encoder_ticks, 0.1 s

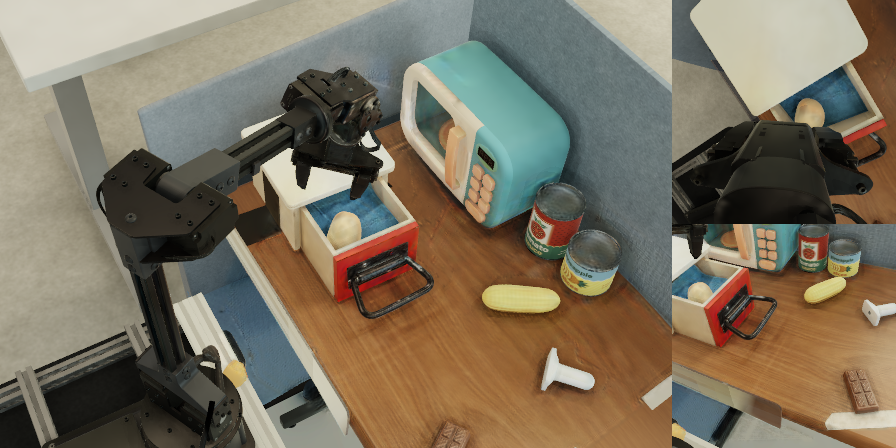R joints 27 0 18 16 71 -35, 240 159 151, -13 20 -97, 83 -52 -22, 48. Camera -56 -434 893, 29 56 -78, 89 -46 0
2356,2053,2248,2229,2859,1645,48

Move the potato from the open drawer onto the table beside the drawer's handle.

2348,2099,2228,2225,2866,1576,48
